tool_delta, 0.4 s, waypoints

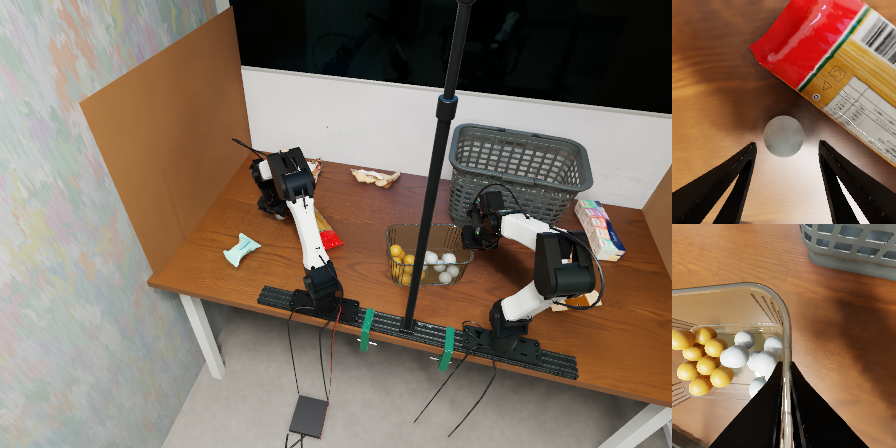R 411 901 896, -14 85 52, 99 14 4, 7. L -202 985 1131, 9 95 30, 92 3 -38, 60. Camera 1022, 0 68 74, 100 0 0

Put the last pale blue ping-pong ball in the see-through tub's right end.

R499502502498500501493 L503496517501500500501
